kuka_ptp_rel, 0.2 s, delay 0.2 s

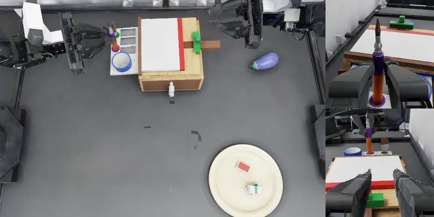R joints -58 16 43 -59 -73 27, 261 -105 174, 6 100 0, 100 -6 -2, 25. L joints 53 10 59 41 -69 -13, 232 137 146, 27 -96 -7, -96 -27 0, 11. Camera -116 8 679, 30 1 -95, -1 -100 -1

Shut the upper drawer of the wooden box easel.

R: GRIP(26.0)
L: PTP_REL {A1 0.04, A2 2.43, A3 -0.29, A4 -0.36, A5 -1.66, A6 1.42}
L: GRIP(0.3)
